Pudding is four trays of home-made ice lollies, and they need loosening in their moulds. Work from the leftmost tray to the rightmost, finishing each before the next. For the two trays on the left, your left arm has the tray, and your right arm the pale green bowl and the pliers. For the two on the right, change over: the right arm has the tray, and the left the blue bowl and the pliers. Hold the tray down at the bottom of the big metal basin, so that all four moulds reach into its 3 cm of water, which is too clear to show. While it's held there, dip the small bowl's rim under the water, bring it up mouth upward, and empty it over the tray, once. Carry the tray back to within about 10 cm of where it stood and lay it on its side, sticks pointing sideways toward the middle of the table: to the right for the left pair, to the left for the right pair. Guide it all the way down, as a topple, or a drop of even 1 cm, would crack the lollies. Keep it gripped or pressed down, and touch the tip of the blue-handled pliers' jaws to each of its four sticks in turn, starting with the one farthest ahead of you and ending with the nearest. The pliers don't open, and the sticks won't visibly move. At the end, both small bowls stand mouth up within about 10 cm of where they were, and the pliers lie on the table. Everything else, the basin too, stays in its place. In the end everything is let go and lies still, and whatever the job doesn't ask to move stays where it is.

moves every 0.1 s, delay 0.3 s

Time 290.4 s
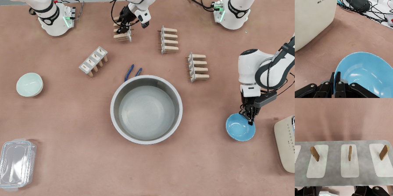C572 R450743433439579497505500400061e401610424 L620753297521566428413478455013e649620403

R499527498 L502484504
R500527498 L503479510
R500525499 L503476517
R501520499497501496490 L499468522501499499500
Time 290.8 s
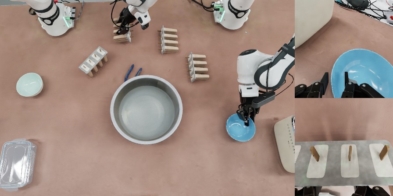C572 R449748433439579499505502400061e403613422 L619753297520566428412479456034e651621403

R502516499497501494490 L496460527501500497500e481461534
R502511499496501491490 L486455528503506492540e470456536
R499507498496501488490 L478453528505511488540
R497504497496501484490 L463456526507518483540
